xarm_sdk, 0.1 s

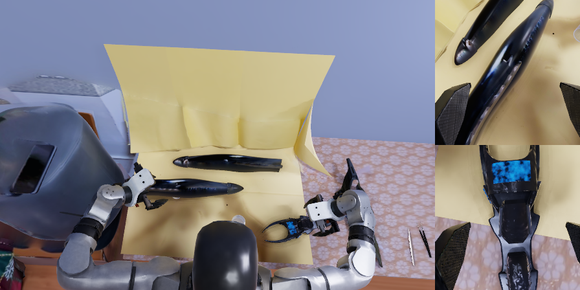R 212 -263 65, -14 47 -87, 97 26 -1, 82. L 255 204 160, 41 -62 -67, -83 -56 2, 79. Camera -23 21 1053, 44 2 -90, 7 -100 1
right.set_servo_cartesian([212.3, -262.5, 65.4, -179.1, -29.6, 104.4])
right.set_gripper_position(850)
left.set_servo_cartesian([254.5, 204.2, 160.3, 178.5, -47.7, -54.5])
left.set_gripper_position(817)

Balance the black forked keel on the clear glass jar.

right.set_servo_cartesian([214.4, -263.2, 62.5, -179.5, -28.2, 109.2])
left.set_servo_cartesian([254.8, 204.0, 160.2, 178.5, -47.7, -54.5])
left.set_gripper_position(826)
